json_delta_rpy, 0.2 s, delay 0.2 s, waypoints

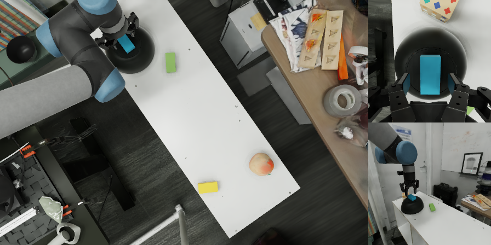R 592 217 114, -1 0 -100, 99 11 -1, 56. Camera 607 -137 1026, 2 4 -100, 86 -50 0

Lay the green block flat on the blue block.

{"arm": {"position": {"x": 1.3, "y": 0.2, "z": 40.5}, "rotation": {"roll": 0.2, "pitch": -0.6, "yaw": -0.5}}}
